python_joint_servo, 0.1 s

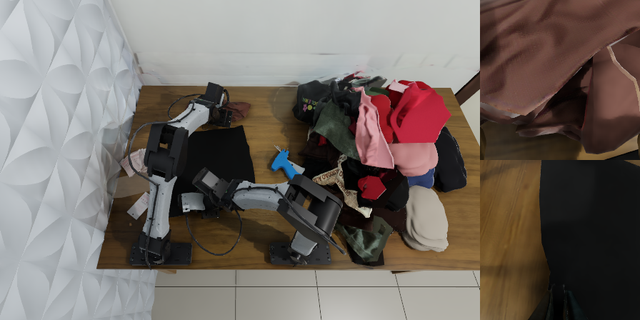R joints 61 94 46 -9 -16 -37, 146 119 52, 2 59 -81, 97 17 15, 9. L joints -18 133 103 -30 -6 -7, 537 71 40, 49 -6 -87, -17 -99 -3, 98. Camera -130 -20 935, 47 -1 -88, 0 -100 1
right.servo_j([1.060, 1.640, 0.805, -0.158, -0.277, -0.653])
right.gripper.move(0.009)
left.servo_j([-0.314, 2.323, 1.793, -0.531, -0.098, -0.119])
left.gripper.move(0.098)

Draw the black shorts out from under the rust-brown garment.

right.servo_j([1.080, 1.639, 0.760, -0.166, -0.222, -0.570])
right.gripper.move(0.000)
